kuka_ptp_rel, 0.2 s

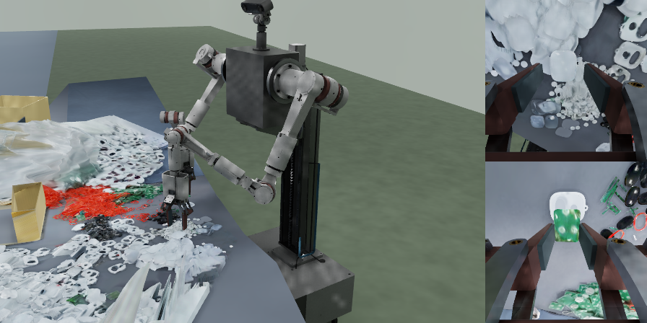R joints 128 -91 -129 -99 28 127 -44, 363 -94 50, 1 0 -100, 100 9 1, 29. L joints -115 -93 132 -102 -17 121 -81, 529 189 70, 1 -1 -100, 54 -84 1, 51. Torso joints 550. Base. Camera 1171 1620 872, -50 -79 -34, -84 54 0

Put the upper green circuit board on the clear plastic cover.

R: PTP_REL {A1 -0.19, A2 0.11, A3 -0.19, A4 0.25, A5 -0.10, A6 -0.46, A7 0.00}
R: GRIP(26.1)
L: PTP_REL {A1 0.18, A2 0.07, A3 0.09, A4 0.23, A5 0.11, A6 -0.38, A7 0.06}
L: GRIP(52.4)
